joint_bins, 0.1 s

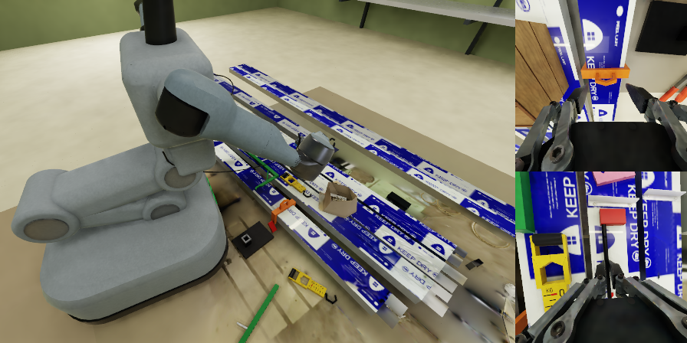R joints -6 76 -64 54 9 -16 -41, 529 28 92, 12 32 -94, 95 23 20, 8. L joints 83 8 14 -100 -15 20 24, 152 582 160, -5 18 -98, -97 -24 0, 69. Camera -43 -671 973, 29 64 -71, 91 -41 0

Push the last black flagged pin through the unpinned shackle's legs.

129 127 128 130 128 128 127 0 127 127 126 129 128 128 130 167
